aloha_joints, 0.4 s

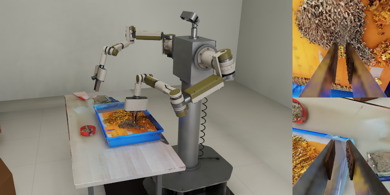R joints -2 48 -92 -103 -77 -137, 604 -334 223, 28 3 -96, 15 -99 1, 18. L joints 20 84 -89 -65 83 6, 426 20 92, 9 -8 -99, -100 1 -9, 12. Camera 940 1678 890, -32 -88 -34, -94 34 0
[0.345, 1.470, -1.560, -1.140, 1.446, 0.112, 0.14, -0.032, 0.834, -1.612, -1.798, -1.346, -2.386, 0.21]

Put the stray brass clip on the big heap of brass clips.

[0.432, 1.794, -1.408, -1.004, 1.415, -0.060, 0.00, -0.032, 0.834, -1.612, -1.798, -1.346, -2.386, 0.22]
